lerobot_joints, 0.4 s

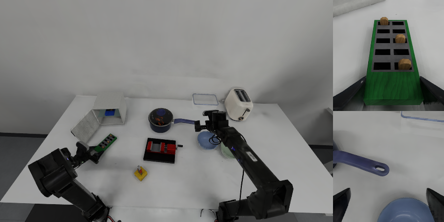R joints 11 82 71 -28 1 0, 426 -225 184, 74 13 -66, 18 -98 0, 87. L joints 48 97 39 -8 59 63, 313 415 19, 75 -43 -50, -49 -87 1, 58. Camera -80 8 824, 68 -1 -73, 3 -100 3
{"right_j1.pos": 11.3, "right_j2.pos": 82.4, "right_j3.pos": 71.5, "right_j4.pos": -27.5, "right_j5.pos": 1.4, "right_j6.pos": -0.1, "right_grip.pos": 99, "left_j1.pos": 48.0, "left_j2.pos": 97.2, "left_j3.pos": 39.3, "left_j4.pos": -8.4, "left_j5.pos": 59.1, "left_j6.pos": 63.3, "left_grip.pos": 66}

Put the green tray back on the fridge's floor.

{"right_j1.pos": 11.3, "right_j2.pos": 82.4, "right_j3.pos": 71.5, "right_j4.pos": -27.5, "right_j5.pos": 1.4, "right_j6.pos": -0.1, "right_grip.pos": 100, "left_j1.pos": 42.5, "left_j2.pos": 85.7, "left_j3.pos": 31.4, "left_j4.pos": 8.2, "left_j5.pos": 52.3, "left_j6.pos": 40.0, "left_grip.pos": 53}
